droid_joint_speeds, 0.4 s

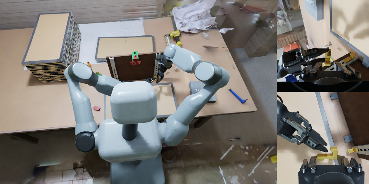R joints 87 59 -138 95 79 -21 -59, 460 -231 174, -3 23 -97, 97 -24 -9, 54. L joints 121 85 -77 -117 -23 40 -15, 459 -200 185, 58 -70 -41, 5 53 -85, 33. Camera -193 -37 1215, 47 -3 -88, -9 -100 -1

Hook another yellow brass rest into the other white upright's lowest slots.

[0.00, 0.01, -0.01, 0.00, 0.01, 0.01, 0.00, 0.85, 0.03, 0.08, 0.00, 0.10, 0.02, 0.00, 0.04, 0.64]
